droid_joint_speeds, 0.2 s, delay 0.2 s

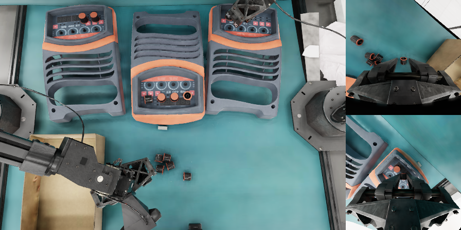R joints -49 2 28 -1 47 2, 276 -221 89, 16 13 -98, 65 -76 0, 18. L joints -24 19 17 -6 48 40, -178 91 22, -11 -6 -99, -50 86 0, 34. Camera -128 -12 675, 20 -2 -98, -2 -100 1

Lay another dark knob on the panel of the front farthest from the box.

[0.00, 0.00, 0.00, 0.00, 0.00, 0.00, 0.94, 0.00, 0.00, -0.01, 0.00, 0.00, 0.00, 0.44]
